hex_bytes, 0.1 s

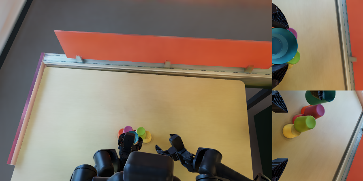R 167 1245 255, -41 71 57, 81 0 59, 95. L -11 1232 273, 16 71 68, 97 1 -24, 76. Camera 1495, 1 91 41, 100 -1 0

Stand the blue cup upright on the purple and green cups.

8008008008008008001A084180B84E80080080068C
